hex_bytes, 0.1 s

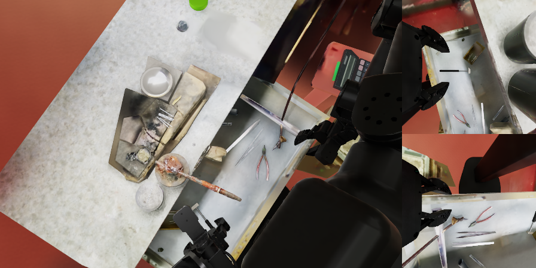R 369 1069 175, -31 94 -13, -76 -17 62, 47. L 11 939 -112, -9 99 11, 77 0 63, 91. Camera 875, 0 98 20, 100 0 0

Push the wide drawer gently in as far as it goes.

7FE88D81D8098017FF8F8800800800800800800247
